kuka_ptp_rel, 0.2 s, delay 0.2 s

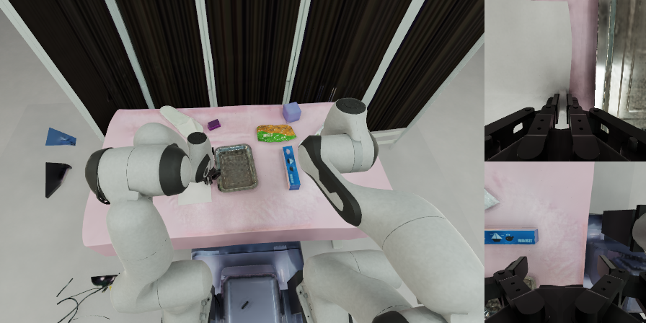R joints 1 -41 1 -154 0 112 44, 324 -243 312, -1 -1 -100, -100 -3 1, 85. L joints 5 22 -12 -139 12 160 -66, 475 172 22, -1 -1 -100, 7 -100 1, 9. Camera -104 45 1101, 53 -3 -85, -6 -100 -1

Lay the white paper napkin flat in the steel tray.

L: PTP_REL {A1 -0.04, A2 -0.06, A3 0.05, A4 -0.04, A5 0.15, A6 0.02, A7 -0.06}
L: GRIP(0.0)
